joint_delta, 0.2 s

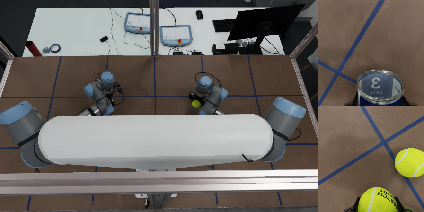R joints 44 -69 96 -80 118 88, 501 -315 74, 0 -1 -100, -52 -86 0, 68. L joints -46 -119 -91 -82 -120 10, 514 344 70, -12 18 -98, -84 -54 0, 73. Camera -243 4 1575, 44 -2 -90, -3 -100 1

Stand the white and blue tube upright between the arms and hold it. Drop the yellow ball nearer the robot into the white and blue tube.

R496514517471497504460 L507502482472497468460
